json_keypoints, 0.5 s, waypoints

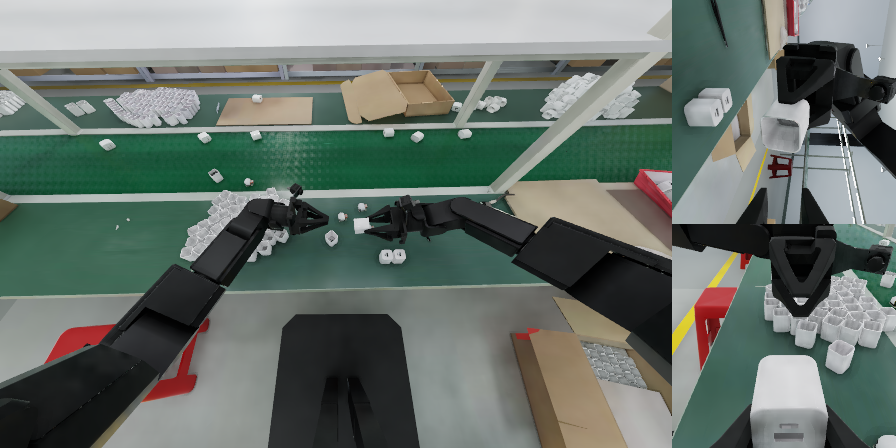R 469 -62 157, 0 98 -19, 100 1 3, 33. L 480 57 168, -5 -99 -12, -4 -12 99, 17. Base. Camera 216 24 602, 50 0 -86, 0 -100 -1
{"right": {"points": [469.2, -179.7, 179.9, 442.6, -62.0, 156.7, 495.1, -61.6, 158.2]}, "left": {"points": [486.6, 176.1, 182.7, 479.6, 55.0, 186.8, 481.2, 59.3, 150.1]}, "base": [0.0, 0.0, 0.000]}

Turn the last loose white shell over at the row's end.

{"right": {"points": [442.7, -237.8, 254.2, 419.8, -165.7, 158.2, 466.0, -165.0, 158.9]}, "left": {"points": [542.2, 168.4, 240.0, 504.8, 60.2, 187.0, 536.0, 104.7, 131.2]}, "base": [0.0, 0.0, -0.001]}
